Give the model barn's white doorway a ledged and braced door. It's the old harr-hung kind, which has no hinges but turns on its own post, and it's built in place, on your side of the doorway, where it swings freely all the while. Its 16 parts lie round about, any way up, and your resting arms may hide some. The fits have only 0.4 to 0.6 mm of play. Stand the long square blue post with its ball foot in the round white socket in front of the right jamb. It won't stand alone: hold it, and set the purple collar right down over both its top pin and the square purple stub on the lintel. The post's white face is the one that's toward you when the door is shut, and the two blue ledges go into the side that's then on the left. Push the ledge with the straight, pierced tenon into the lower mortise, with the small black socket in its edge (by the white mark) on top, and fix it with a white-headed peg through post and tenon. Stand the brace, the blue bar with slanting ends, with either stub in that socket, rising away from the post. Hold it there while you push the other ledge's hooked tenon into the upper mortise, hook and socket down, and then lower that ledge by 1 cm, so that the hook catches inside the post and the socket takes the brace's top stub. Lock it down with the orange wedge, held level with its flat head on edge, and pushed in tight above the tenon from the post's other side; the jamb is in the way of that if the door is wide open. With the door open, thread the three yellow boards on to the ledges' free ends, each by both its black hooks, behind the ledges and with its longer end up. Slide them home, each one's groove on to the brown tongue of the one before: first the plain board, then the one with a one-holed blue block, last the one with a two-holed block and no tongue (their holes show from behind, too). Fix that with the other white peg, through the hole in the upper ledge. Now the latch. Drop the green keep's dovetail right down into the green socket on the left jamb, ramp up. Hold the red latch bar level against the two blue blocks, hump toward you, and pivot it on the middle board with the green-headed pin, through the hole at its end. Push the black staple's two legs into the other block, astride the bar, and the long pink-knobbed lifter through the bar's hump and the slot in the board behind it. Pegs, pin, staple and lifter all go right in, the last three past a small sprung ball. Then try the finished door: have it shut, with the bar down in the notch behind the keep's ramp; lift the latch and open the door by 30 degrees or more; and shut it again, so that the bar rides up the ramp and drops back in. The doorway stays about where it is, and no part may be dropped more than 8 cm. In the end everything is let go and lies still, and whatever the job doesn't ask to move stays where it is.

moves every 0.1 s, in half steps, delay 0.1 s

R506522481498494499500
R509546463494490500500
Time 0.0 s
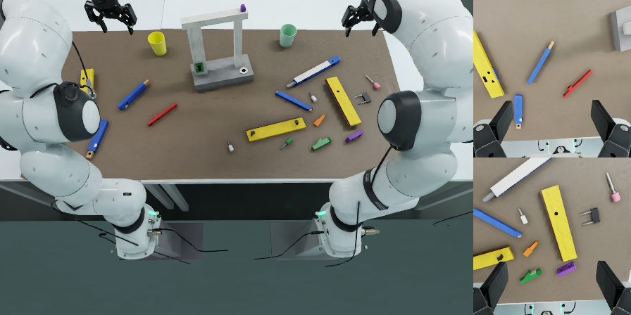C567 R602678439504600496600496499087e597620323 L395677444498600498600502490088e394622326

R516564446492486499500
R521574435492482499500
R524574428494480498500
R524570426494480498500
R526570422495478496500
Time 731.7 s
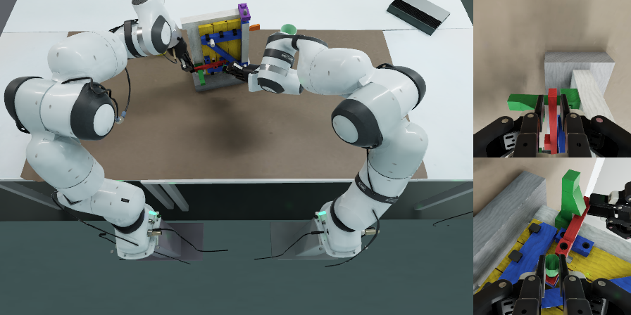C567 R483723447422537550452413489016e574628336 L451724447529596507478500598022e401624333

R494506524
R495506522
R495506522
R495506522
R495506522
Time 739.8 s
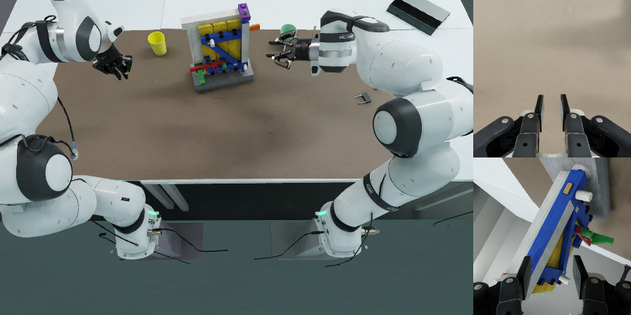C567 R528703452417540540483550415046e594620324 L392703419503600509600496508022e388620294

R542488518549472477515 L483494499503502508500
R542488519549472477508 L482492501503500508500
R542488519549470477511 L487492501501500507500
R544490520549470477500 L492494499
R546494519549470477508 L496496498
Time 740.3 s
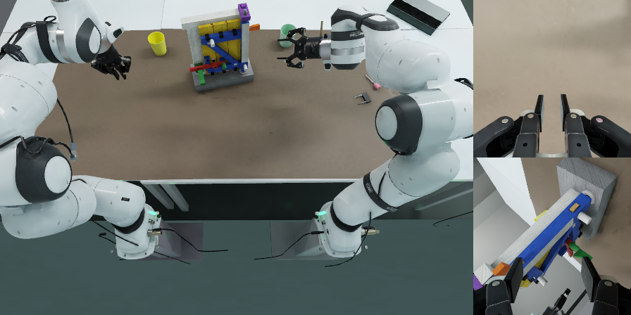C567 R537703453417543537506572431065e596620324 L390702419500600510600499507022e388620293

R548496520549468477505
R549500518547468476507
R550504521547468476500
R552508521546466478500
R552510521546466478500
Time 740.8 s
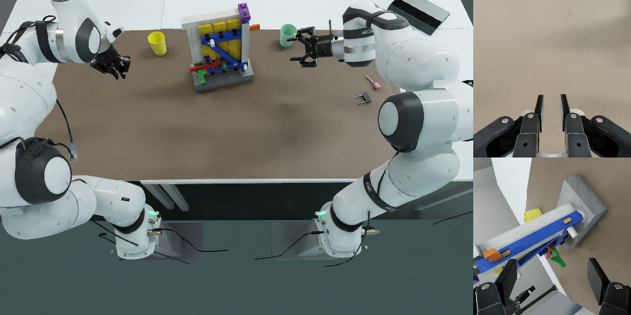C567 R547703452417546533527584453072e598621324 L390702419500599510600500507022e388620293

R553514524545466475500
R554518527545466475500
R554520527545464475500
R556520526544464477500
R559524525544462477500
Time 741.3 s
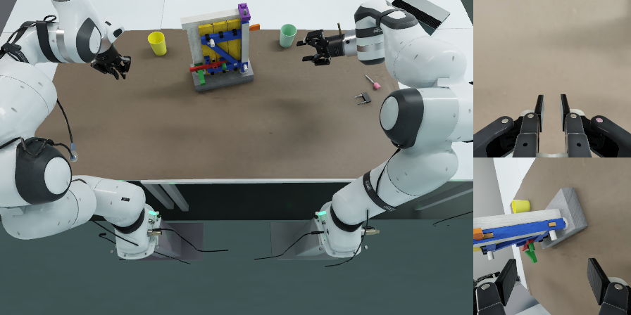C567 R559706451418550529548586486072e599621326 L390702419499600510600500507022e388620293

R562526523542462478500
R563528520542460478500
R566528519542460478500
R568530518542458478500
R568530518542458478500
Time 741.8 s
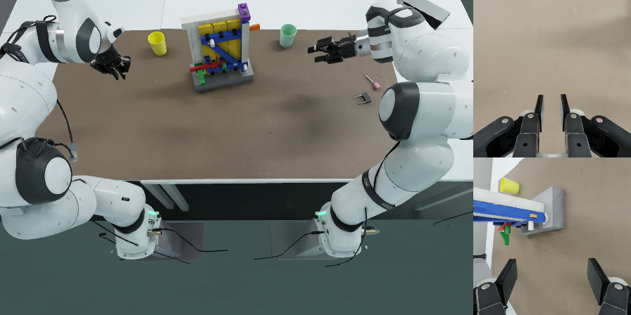C567 R571710449420555523559578519072e600622329 L390702419499600510600500508022e388620293

R569530516539458479500
R569532516539458479500
R570532514539456479500
R573534511538454481500
R577536508538454481500
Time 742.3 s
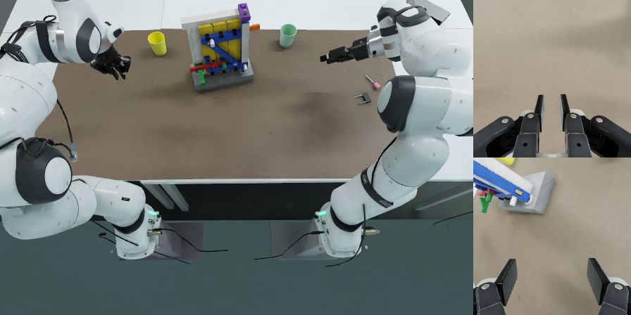C567 R584715447422561516560563550072e601623333 L390702419499600510600500508022e388620293

R579538507537452483500
R581540503535452484500
R582540501535450484500
R584540502535450484500
R584540502534450486500e517530559
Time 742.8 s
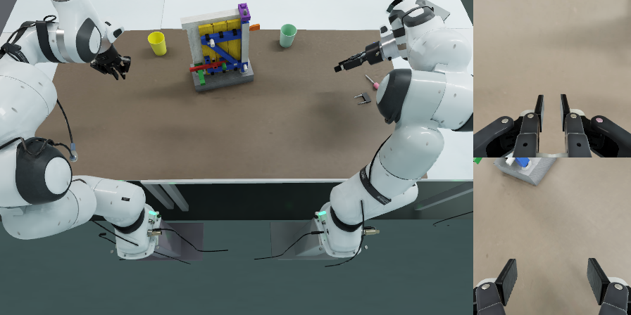C567 R600721443425566509548543576072e603626339 L390702419499600510600500508022e388620293

R584542500532448485500e519532560
R585544498531448487500
R585546498531446489500
R583548498529446493500
R560538507521458496500
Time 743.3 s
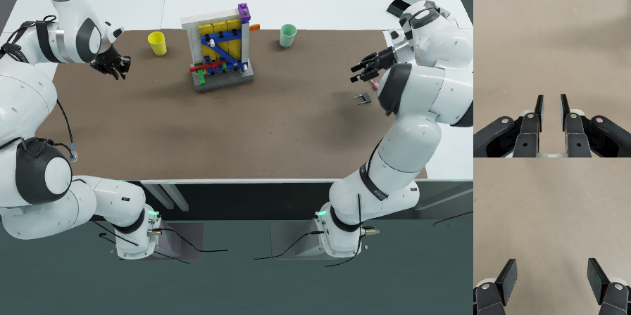C567 R616728438430571501525524594072e606629344 L390702419499600510600500508022e388620293

R560542507521458496500
R565546505521456496500
R553538507517462496500
R557540504516462498500
R557538504516460498500
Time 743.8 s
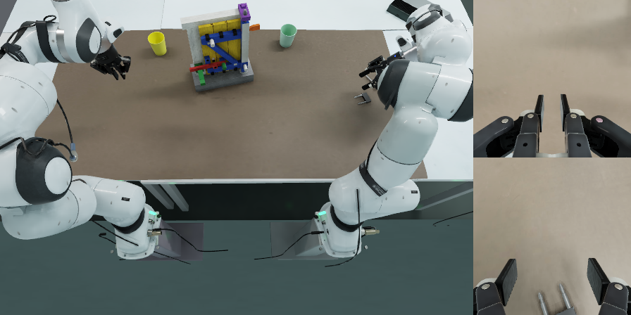C567 R627734435433574494506514599072e609633350 L390702419499600510600500508022e388620293

R557538504516460498500
R541530511513470499500
R534528512511474500500
R530526510511474500500
R528522510511474500500
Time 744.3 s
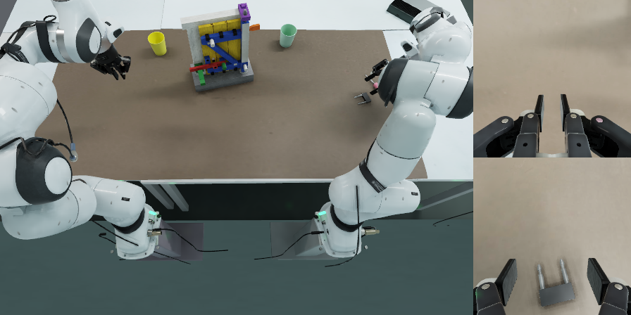C567 R635739432435576489491507599072e611636354 L390702419499600510600500508022e388620293

R526522511509476499500
R523520512508480501500
R521520513508480501500
R521520513508480501500
R521520511506480500500e524524521
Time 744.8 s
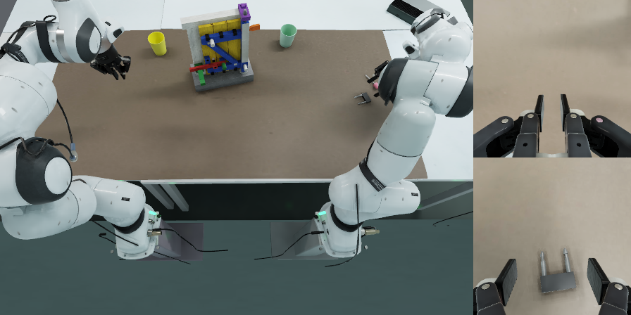C567 R639740431437577487483503599072e613637355 L390702419499600510600500508022e388620293

R519518512506482502500e525522519
R513514516506486502500
R510512517506490502500
R508512518504490502500
R505512519504490502500
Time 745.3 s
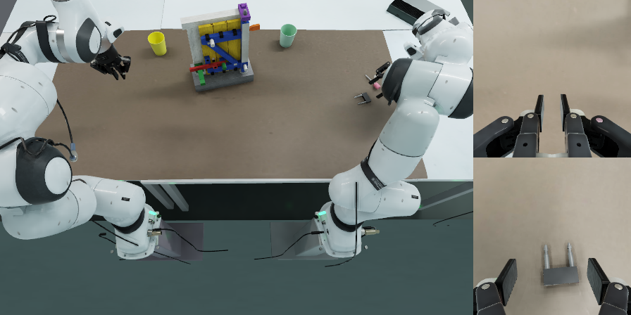C567 R640741430438577485480502598072e615638356 L390702419499600510600500508022e388620293

R503512519504490502500
R504512517502492501500
R504510510
R504506506
hold
